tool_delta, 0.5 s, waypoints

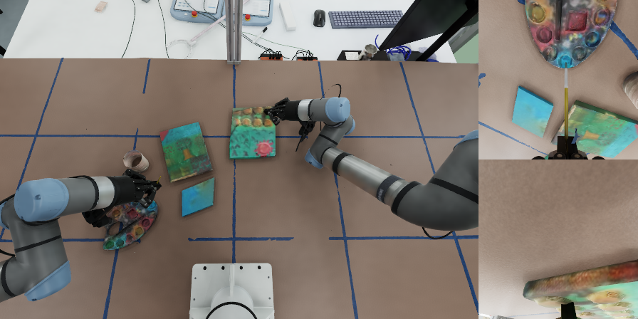R 134 797 499, -65 66 38, -50 0 -86, 0. L -248 686 158, 36 88 30, -64 0 77, 4. Camera 829, 2 94 34, 100 -2 0

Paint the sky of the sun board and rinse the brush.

R503503502499501500501 L469498517499502500496
